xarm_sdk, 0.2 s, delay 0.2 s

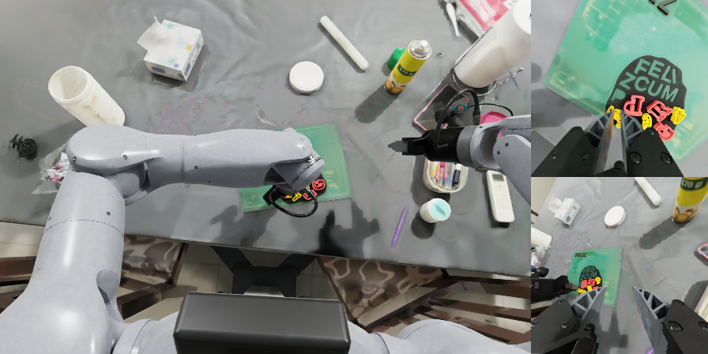R 391 -286 161, 31 49 -82, 29 -87 -41, 37. L 301 -47 30, 0 0 -100, 70 -71 0, 9. Camera 103 0 825, 28 2 -96, 5 -100 0
right.set_servo_cartesian([390.5, -286.4, 161.0, -153.4, -24.1, 6.7])
right.set_gripper_position(383)
left.set_servo_cartesian([300.7, -47.3, 30.3, 179.9, 0.0, 44.6])
left.set_gripper_position(90)

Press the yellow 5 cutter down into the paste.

right.set_servo_cartesian([390.5, -286.3, 160.9, -153.4, -24.2, 6.7])
right.set_gripper_position(381)
left.set_servo_cartesian([296.5, -42.4, 17.8, 180.6, 0.0, 45.1])
left.set_gripper_position(77)
